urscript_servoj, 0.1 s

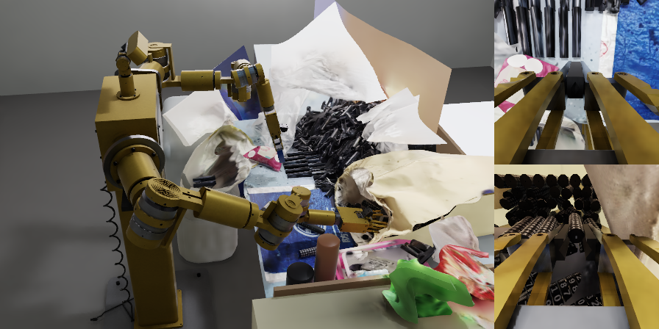R joints -28 78 7 -52 -18 55 99, 811 -217 39, 98 0 -21, 0 -100 -1, 18. L joints -2 84 -14 -82 -75 105 -88, 472 153 94, 24 0 -97, 0 -100 0, 0. Camera 111 -1490 1211, 11 82 -56, 99 -14 0
servoj([-0.4837, 1.3561, 0.1306, -0.9111, -0.3215, 0.9666, 1.7349]) # right
rq_move(204) # right
servoj([-0.0301, 1.4650, -0.2419, -1.4307, -1.3161, 1.8371, -1.5276]) # left
rq_move(255) # left

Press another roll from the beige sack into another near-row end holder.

servoj([-0.4423, 1.2807, 0.0863, -1.1518, -0.2000, 1.1264, 1.6221]) # right
rq_move(255) # right
servoj([-0.0153, 1.4702, -0.2066, -1.3055, -1.2835, 1.7680, -1.4178]) # left
